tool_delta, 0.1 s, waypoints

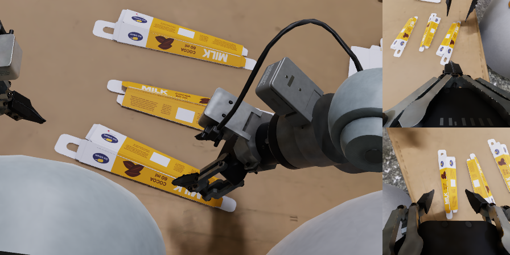R 141 770 405, -48 84 23, 42 -1 91, 72. L -53 748 432, 68 73 1, 0 2 -100, 0. Camera 844, 16 85 50, 98 -18 0

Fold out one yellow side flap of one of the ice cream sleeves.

R504503505501499498499 L498500503498499501500
